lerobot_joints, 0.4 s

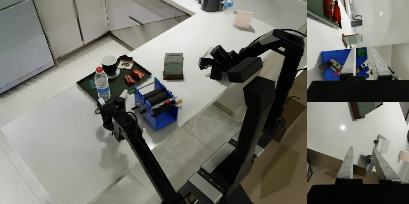R joints 22 93 -43 -1 -26 -29, 349 -275 175, 68 -18 -71, 42 -70 58, 40. L joints -11 156 -81 -80 -52 -89, 543 103 124, 47 -88 5, -6 2 100, 28. Camera -235 649 1148, 48 -45 -75, -69 -73 0
{"right_j1.pos": 22.2, "right_j2.pos": 93.1, "right_j3.pos": -42.6, "right_j4.pos": -1.1, "right_j5.pos": -26.3, "right_j6.pos": -28.5, "right_grip.pos": 40, "left_j1.pos": -10.8, "left_j2.pos": 155.6, "left_j3.pos": -81.3, "left_j4.pos": -80.2, "left_j5.pos": -51.8, "left_j6.pos": -89.0, "left_grip.pos": 28}

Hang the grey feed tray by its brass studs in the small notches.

{"right_j1.pos": 20.5, "right_j2.pos": 92.6, "right_j3.pos": -40.8, "right_j4.pos": 2.5, "right_j5.pos": -33.0, "right_j6.pos": -21.5, "right_grip.pos": 40, "left_j1.pos": -10.8, "left_j2.pos": 155.6, "left_j3.pos": -81.3, "left_j4.pos": -80.2, "left_j5.pos": -51.8, "left_j6.pos": -89.0, "left_grip.pos": 29}
